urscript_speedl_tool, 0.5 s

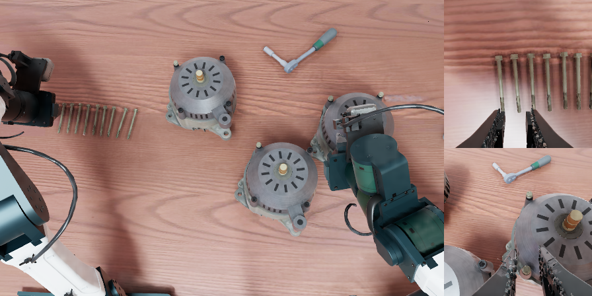R 156 731 286, -12 59 80, 99 0 16, 18. L -408 841 407, 12 93 36, 98 -7 -16, 14. Camera 921, -6 93 35, 100 7 0

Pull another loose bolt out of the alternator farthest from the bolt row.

speedl(in_tool([0.000, 0.000, 0.000, 0.00, 0.00, 0.00]), a=5) # right
rq_move(207) # right
speedl(in_tool([0.034, 0.090, -0.050, -0.21, 0.08, 0.24]), a=5) # left
rq_move(173) # left
